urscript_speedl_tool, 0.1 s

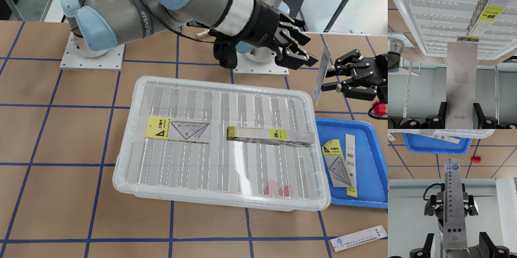R 257 356 396, 91 42 2, -2 0 100, 56. L 343 447 397, -94 34 -1, 1 2 -100, 34. Camera 830, 5 87 49, 100 -6 0

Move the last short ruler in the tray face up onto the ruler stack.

speedl(in_tool([0.008, -0.002, 0.024, 0.00, 0.00, 0.00]), a=5) # right
rq_move(91) # right
speedl(in_tool([0.004, 0.004, -0.008, 0.00, 0.00, 0.00]), a=5) # left
rq_move(187) # left
